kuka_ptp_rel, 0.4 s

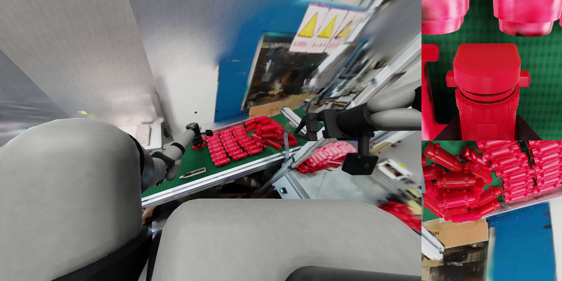R joints 51 84 116 -136 27 -67 -92, 320 -238 429, 55 4 -83, -3 100 2, 89. L joints -26 7 -22 -65 -53 32 -70, 617 141 50, 13 -11 -99, -95 -29 -9, 29. Torso joints 680. Base. Camera 64 58 661, 70 0 -71, 0 -100 0

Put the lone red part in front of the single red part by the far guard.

L: PTP_REL {A1 -0.46, A2 -1.26, A3 0.58, A4 2.30, A5 -0.68, A6 -0.65, A7 0.46}
L: GRIP(43.5)
